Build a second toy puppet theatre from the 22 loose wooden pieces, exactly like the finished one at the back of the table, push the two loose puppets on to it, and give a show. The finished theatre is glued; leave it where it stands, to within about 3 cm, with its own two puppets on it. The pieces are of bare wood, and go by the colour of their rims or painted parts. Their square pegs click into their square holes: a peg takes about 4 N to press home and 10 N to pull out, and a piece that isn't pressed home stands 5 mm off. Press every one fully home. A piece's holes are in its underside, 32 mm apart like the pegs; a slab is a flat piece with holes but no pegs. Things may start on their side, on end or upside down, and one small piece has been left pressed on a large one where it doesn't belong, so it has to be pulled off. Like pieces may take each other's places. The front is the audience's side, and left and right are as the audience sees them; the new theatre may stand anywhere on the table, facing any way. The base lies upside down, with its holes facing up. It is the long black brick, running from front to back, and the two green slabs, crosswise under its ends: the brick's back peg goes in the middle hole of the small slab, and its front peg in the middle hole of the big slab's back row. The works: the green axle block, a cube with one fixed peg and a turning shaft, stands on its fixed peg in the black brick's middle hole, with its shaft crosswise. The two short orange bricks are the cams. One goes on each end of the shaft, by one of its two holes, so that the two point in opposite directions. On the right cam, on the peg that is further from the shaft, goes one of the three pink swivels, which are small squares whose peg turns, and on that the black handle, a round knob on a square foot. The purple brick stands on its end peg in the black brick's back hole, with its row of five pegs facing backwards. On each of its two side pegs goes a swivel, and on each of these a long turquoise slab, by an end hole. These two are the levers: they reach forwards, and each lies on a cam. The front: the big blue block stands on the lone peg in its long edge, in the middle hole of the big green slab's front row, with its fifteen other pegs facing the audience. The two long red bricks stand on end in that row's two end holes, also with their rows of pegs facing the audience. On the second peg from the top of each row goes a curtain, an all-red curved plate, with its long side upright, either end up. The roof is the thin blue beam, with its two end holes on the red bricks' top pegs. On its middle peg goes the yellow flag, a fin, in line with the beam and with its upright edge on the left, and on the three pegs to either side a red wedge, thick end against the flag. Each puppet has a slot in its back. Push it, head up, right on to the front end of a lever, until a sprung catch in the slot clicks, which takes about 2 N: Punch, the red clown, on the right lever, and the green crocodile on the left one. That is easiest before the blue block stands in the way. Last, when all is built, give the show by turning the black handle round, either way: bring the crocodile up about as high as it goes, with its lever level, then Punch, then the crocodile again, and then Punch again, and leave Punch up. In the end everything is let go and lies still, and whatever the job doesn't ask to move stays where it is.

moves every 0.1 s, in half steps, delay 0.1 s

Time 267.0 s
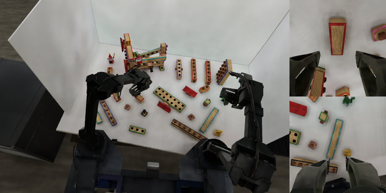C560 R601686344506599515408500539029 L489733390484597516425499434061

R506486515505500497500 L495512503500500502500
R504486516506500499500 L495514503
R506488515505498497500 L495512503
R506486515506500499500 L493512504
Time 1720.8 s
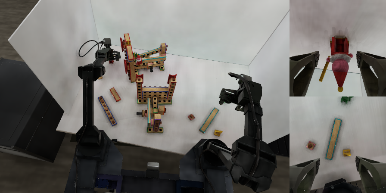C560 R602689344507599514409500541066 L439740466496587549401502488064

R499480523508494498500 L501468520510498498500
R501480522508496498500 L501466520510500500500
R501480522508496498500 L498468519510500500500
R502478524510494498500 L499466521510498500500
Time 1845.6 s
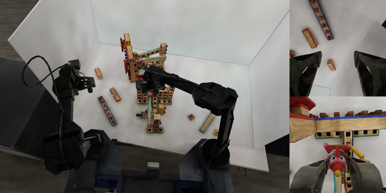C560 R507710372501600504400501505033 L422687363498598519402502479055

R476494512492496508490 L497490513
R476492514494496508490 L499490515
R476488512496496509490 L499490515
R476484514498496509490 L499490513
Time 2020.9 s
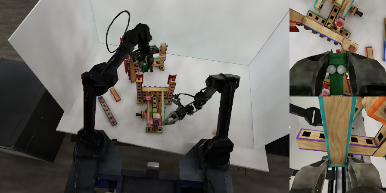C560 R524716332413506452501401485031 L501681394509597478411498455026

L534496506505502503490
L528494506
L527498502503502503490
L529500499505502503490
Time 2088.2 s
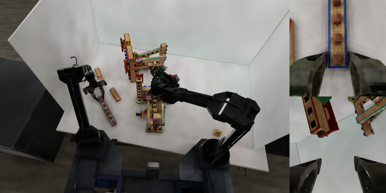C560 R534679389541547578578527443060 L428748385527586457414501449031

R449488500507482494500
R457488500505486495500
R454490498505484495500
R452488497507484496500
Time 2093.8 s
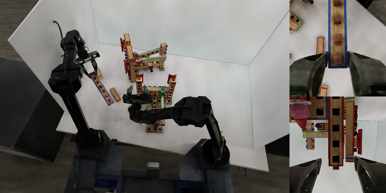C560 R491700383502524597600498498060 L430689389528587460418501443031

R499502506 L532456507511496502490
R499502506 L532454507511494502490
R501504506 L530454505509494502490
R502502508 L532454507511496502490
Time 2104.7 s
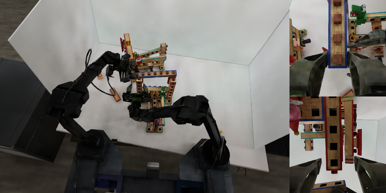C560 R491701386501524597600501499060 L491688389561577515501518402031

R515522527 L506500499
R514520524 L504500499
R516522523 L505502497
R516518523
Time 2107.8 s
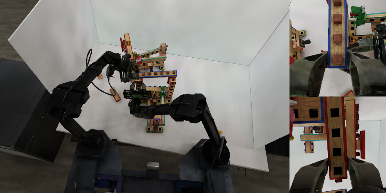C560 R491703391503524597600502497032 L492688389562577515501518402031

R508512508498502500469
R508512506
R508512506
R508512506
R510512508
R507512504
R510512508
R508512506
R508512506
R508514506
R510514506
R508512508
R510514506
R508512506
R510512508
R508512506
R508514506
R508512506
R508512506
R510512508
R507514504
R507512504
R507512504 L499504496502500500490
R507514504 L499508496506500501490
R508512506 L499510496506500501490
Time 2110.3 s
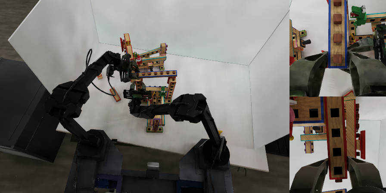C560 R491703391503524597600502497032 L492688390562577516501519402031

R510514508 L500510492506500499490
R508512506 L502510489
R510512508 L500510492
R508512506 L500512492
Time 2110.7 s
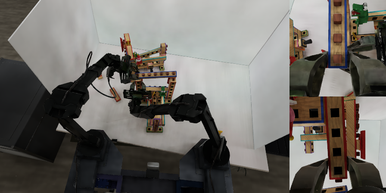C560 R491703391503524597600502497032 L492690390562576518501522403031

R510514506 L500512492
R508512506 L502514491
R507512504 L500514492
R510514508 L500514492
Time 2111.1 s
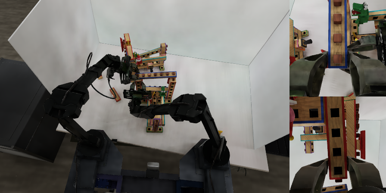C560 R491703391503524597600502497032 L492690390562576519501523403031

R510514506 L500518490
R508514506 L500518492496502501490
R508512506 L500518492
R510512506 L500516492
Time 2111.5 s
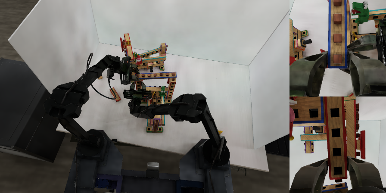C560 R491703391503524597600502497032 L492691390562576519501523403031

R510514506 L501516494
R508514506 L498518492
R507512504 L498518492
R505510505 L498520492
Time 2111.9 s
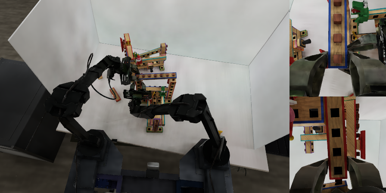C560 R492703391503524597600502497032 L492692390562576518501523403031

R508512506 L500518492
R508512506 L500520490
R507512504 L499518494
R507512504 L498520492
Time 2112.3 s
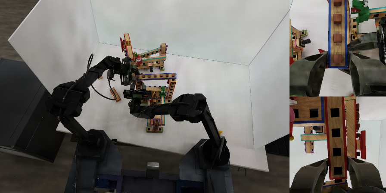C560 R492703391503524597600502497032 L492693390562576519501523403031

R507512504 L500500500500500500490
R507512504 L500500500
R505512505
R507514504
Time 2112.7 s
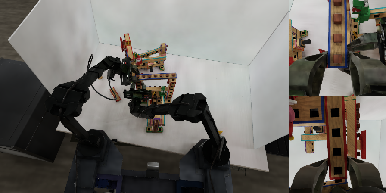C560 R492703391503524597600502497032 L492693390563576519501524403031

R505514503 L501508498496500501490
R505512503 L499514496493500504490
R507514503 L504512499495502503490
R505512505 L509510496497504503490
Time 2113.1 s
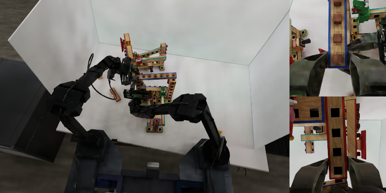C560 R492703391503524597600502497032 L492693390562576518501522403031

R505514503 L510510498496504501490
R505512503 L510508498
R502514500 L510508500498504500490
R502514500 L512508497
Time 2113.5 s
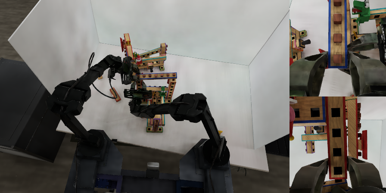C560 R492703392504524597600502496032 L493693391562576517500522402031

R502516500 L514508497
R502514500 L516504500500506500490
R502514500 L516504496500506502490
R500512500 L513504493
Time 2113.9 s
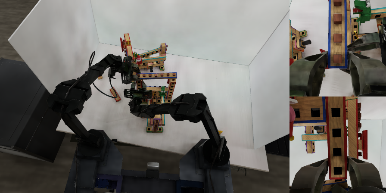C560 R493703392504524597600502496032 L493694392562577517499522402031

R500512500 L513504493499502506490
R500512498 L513502495500502508490
R500512500 L513502493500502510490
R502514500 L511504493501504512490
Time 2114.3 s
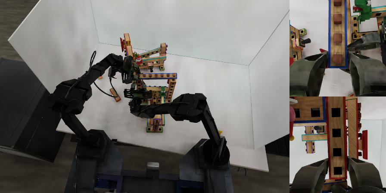C560 R493703392504524597600502496032 L493694392559579517499522402031

R500514500 L511502495503504512490
R502512500 L511502493500502510490
R500512498 L511502495500502510490
R500512500 L509504494501504512490
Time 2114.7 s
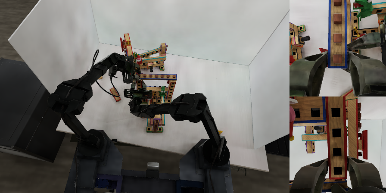C560 R493703392504524597600502496032 L493694392553583517498521402031

R501514498 L510506491502504508490
R500516498 L508504490501500504490
R500514500 L508504490
R502516500 L507506488500498500490
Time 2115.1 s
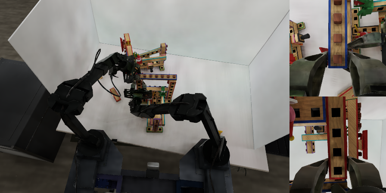C560 R493703392504524597600502496032 L493694392550585518498522402031

R500514500 L507506488
R502512501 L506506488500496500490
R500512500 L508504490
R500512498 L507506488498498500490
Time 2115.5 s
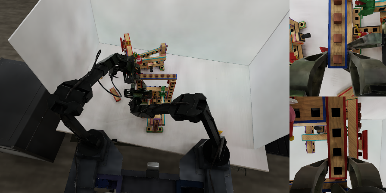C560 R493703392504524597600502496032 L493694392550585520500523403031

R500514498 L504508493492496500490
R502514500 L499510496485496499490
R500514498 L500510498482498500490
R500514498 L499510496482500500490
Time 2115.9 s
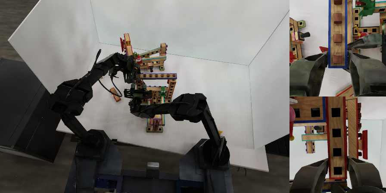C560 R493703392504524597600502496032 L493694392549585518501519402031

R500514498 L499512496482500500490
R501514498 L499514496482500500490
R500514500 L499512494484500500490
R502516500 L497516495484502500490
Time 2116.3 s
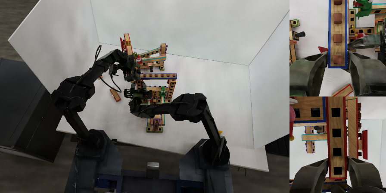C560 R493703392504524597600502496032 L493694392550586510501511401031

R502512500 L498516490485502499490
R500514500 L496516491486502501490
R500512498 L495524487488502503490
R500510498 L494530483489504505490
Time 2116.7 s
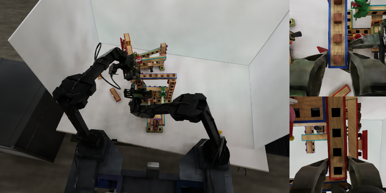C560 R492703392504524597600502496032 L493694392551586505500505400031

R500512500 L492534483489502505490
R500514500 L491540479489504507490
R500514500 L490536482491504506490
R502512500 L491540479489502507490
R502514500 L489546478489502507490
R502514500 L489546480489504507490
R502514500 L489544480489502507490
R501514498 L489544478489502507490
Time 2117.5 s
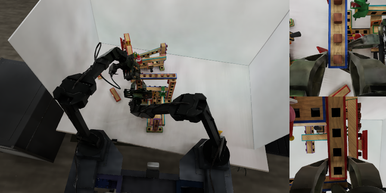C560 R492703392504524597600502496032 L493695392551586504500505400031

R500514500 L487544478490502509490
R500512500 L492532481491502504490
R500512500 L497516486494502501490
R500512500 L500510492498502499490
R502512500 L501502498500500498490
R502514500 L501504494
R502514500 L499504494
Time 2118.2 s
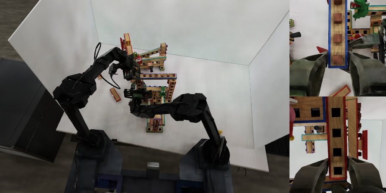C560 R492703392504524597600502496032 L493695392551586504500504400031

R502514500 L499508494
R500510500 L499504494
R502514500 L499504496
R502514500 L499506494
R502512501 L499504494
R502514500 L501506494
R502512500 L499504494
R502514500 L503504493
R502514500 L500506492
R502514500 L500506492
R502510501 L501504494
R500512500 L500504492
R502514500 L501504494
R502512500 L499506496
R502516500 L501504494
R502514501 L501504494
R502512501 L499504494
R502512501 L500506492
R500512500 L499504494
R500512500 L499504494
R502512500 L500506492
R502514500 L501508494
R500514500 L501506494
R502512500 L499506496499500502490
R502514500 L498504500501500504490
R502512500 L499510496497502507490
R502514500 L501514496497502507490
R500514500 L501516494497504505490
R502512500 L500518492497504505490
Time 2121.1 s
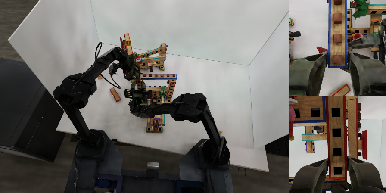C560 R492703392504524597600502496032 L493695392550587503499504400031

R500512498 L501516494497506505490
R502514500 L501514494499506504490
R502512500 L501516494497506505490
R500512500 L501518494499508504490
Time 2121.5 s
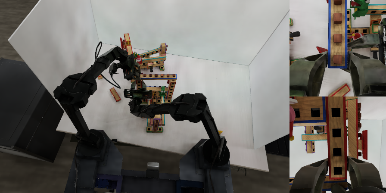C560 R492703392504524597600502496032 L493695392550587503499504400031

R502512500 L501516494499508504490
R501514498 L501516494499508504490
R502512500 L501516494499508504490
R500514500 L502516491499510504490
